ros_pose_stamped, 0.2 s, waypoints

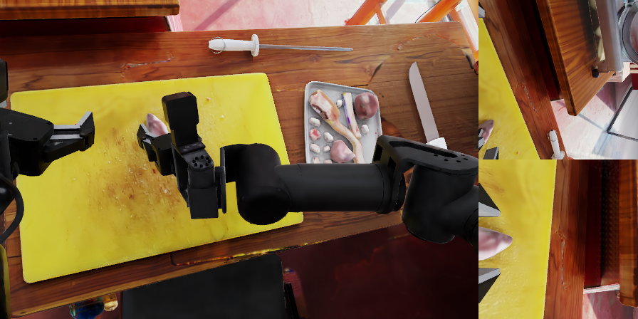R 382 172 65, 69 30 -66, 33 -94 -8, 55. L 356 323 218, 78 -23 -58, -27 -96 2, 107. Camera 142 185 705, 26 -25 -93, -6 -97 24
right_pose: {position: {x: 0.3819, y: 0.1723, z: 0.0647}, orientation: {x: -0.900, y: -0.137, z: -0.401, w: 0.104}}
right_gripper: {position: 0.0549}
left_pose: {position: {x: 0.3565, y: 0.3227, z: 0.2181}, orientation: {x: 0.882, y: -0.115, z: 0.451, w: 0.069}}
left_gripper: {position: 0.1066}

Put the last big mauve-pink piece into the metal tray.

right_pose: {position: {x: 0.3839, y: 0.1722, z: 0.0467}, orientation: {x: -0.900, y: -0.136, z: -0.401, w: 0.106}}
right_gripper: {position: 0.0522}
